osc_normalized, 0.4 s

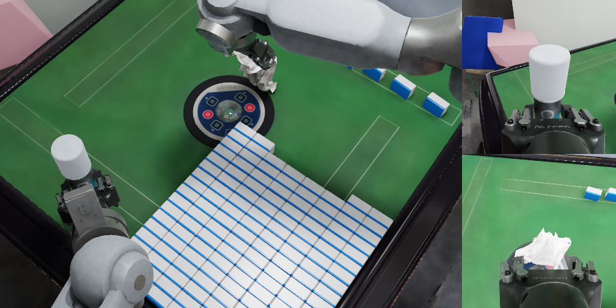R 621 -443 153, 20 -38 -90, -94 -32 -7, 70. L 635 -53 158, 80 -28 -54, -34 -94 -1, 44. Camera 137 76 987, 36 -36 -86, -70 -72 0

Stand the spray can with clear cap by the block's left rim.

[-0.123, 0.151, 0.231, -0.003, 0.010, 0.206, 0.06, -0.002, 0.015, -0.066, 0.000, 0.000, 0.000, 0.46]
